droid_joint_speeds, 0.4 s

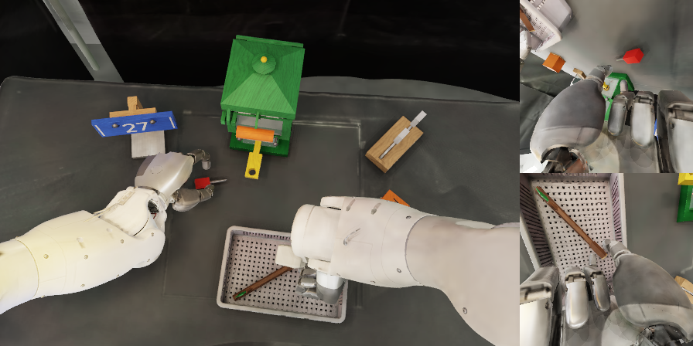R joints 118 -6 -65 97 101 -45 -26, 350 -57 36, 12 59 -80, 73 49 47, 27, tips -48 -75 198, -45 -111 198, -25 -77 96, -5 -80 91, 13 -87 82. L joints 95 -36 -46 89 -58 -36 -16, 511 121 57, 19 -44 -88, 97 23 10, 31, tips -46 75 196, -45 114 196, -25 77 98, -4 79 93, 14 85 83. Camera 237 13 950, 30 0 -95, 1 -100 0

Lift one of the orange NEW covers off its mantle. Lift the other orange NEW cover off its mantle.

[0.04, -0.02, 0.00, 0.06, 0.02, 0.00, 0.02, 0.67, -0.001, 0.003, 0.001, -0.001, -0.003, 0.001, 0.000, 0.000, 0.000, 0.000, 0.000, 0.000, 0.000, 0.000, 0.000, 0.00, 0.00, 0.00, 0.00, 0.00, 0.00, 0.00, 0.65, 0.000, 0.000, 0.000, 0.000, 0.000, 0.000, 0.000, 0.000, 0.000, 0.000, 0.000, 0.000, 0.000, 0.000, 0.000]
